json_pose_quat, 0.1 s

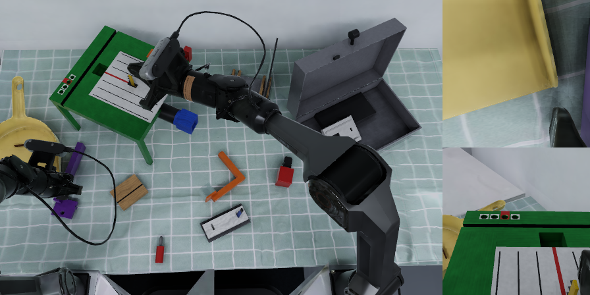R 417 154 232, 42 87 -26, 90 -43 1, 0. L 231 349 21, 20 -4 -98, -19 -98 0, 34. Camera 0 2 847, 37 -3 -93, -1 -100 3
{"right": {"position": [0.417, 0.154, 0.232], "rotation": [0.319, -0.671, -0.425, -0.516], "gripper": 0.000}, "left": {"position": [0.231, 0.349, 0.021], "rotation": [0.012, 0.990, -0.097, 0.101], "gripper": 0.034}}

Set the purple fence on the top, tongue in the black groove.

{"left": {"position": [0.232, 0.347, 0.020], "rotation": [0.013, 0.990, -0.098, 0.101], "gripper": 0.000}}
